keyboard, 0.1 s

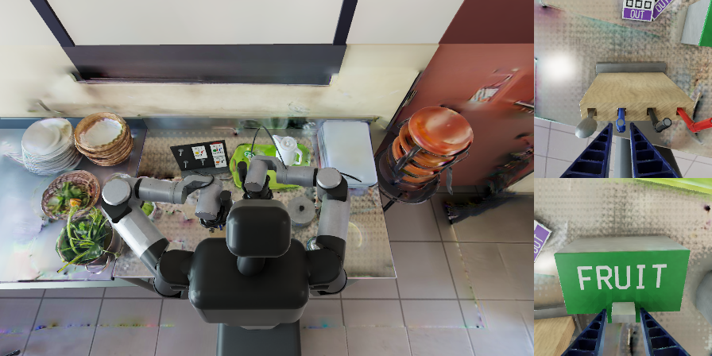R -14 1218 501, 0 100 1, 98 0 20, 35. L -165 1122 381, -2 100 6, 96 0 28, 20. Camera 1309, 1 88 47, 100 -2 0

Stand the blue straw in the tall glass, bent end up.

L> f2 w1 x1
